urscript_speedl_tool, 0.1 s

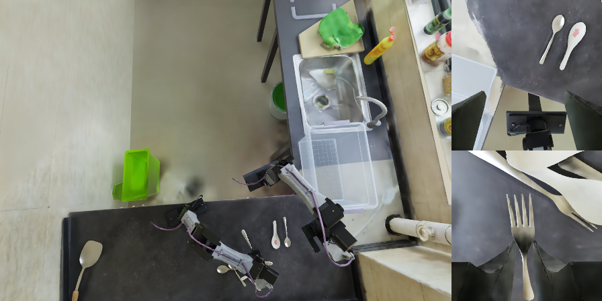R 139 1298 -296, 15 98 -15, -91 8 -40, 19. L 372 1052 -145, 19 88 -43, -90 -1 -43, 87. Camera 1348, 0 99 17, 100 0 0

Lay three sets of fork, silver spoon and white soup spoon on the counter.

speedl(in_tool([-0.129, 0.000, -0.018, -0.07, 0.10, 0.64]), a=5) # right
rq_move(255) # right
speedl(in_tool([0.000, 0.000, 0.000, 0.00, 0.00, 0.00]), a=5) # left
rq_move(0) # left
